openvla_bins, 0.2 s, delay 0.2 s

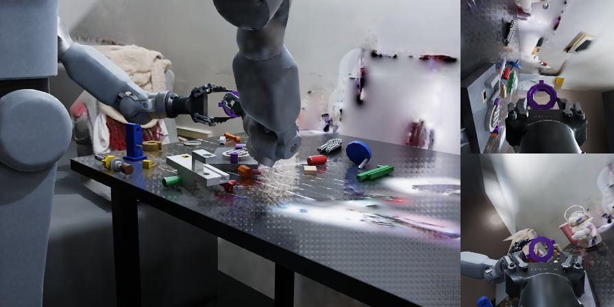R 24 -121 1274, -20 -29 94, 82 47 32, 81. L 6 -127 1320, 91 2 -42, -1 -100 -8, 66. Camera 304, 0 -98 -22

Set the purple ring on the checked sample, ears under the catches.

126 128 134 128 128 128 206 128 128 128 128 128 128 62
